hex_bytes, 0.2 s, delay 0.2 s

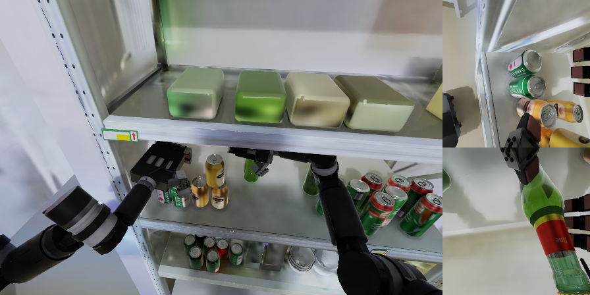R 142 545 675, -36 93 9, -18 -16 97, 89, tips -31 89 163, 4 183 205, 1 208 181, 2 226 150. L -138 523 511, 79 50 34, 49 -20 -85, 105, tips -29 -95 161, 26 -205 204, 19 -229 178, 19 -247 147. Base. Camera 685, 1 59 81, 100 -1 0

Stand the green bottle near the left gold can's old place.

7D98218148007F77FC5B980080080074975476B73F74D77474174D781800800800800800800254800800800800800800800800800800800800800800800
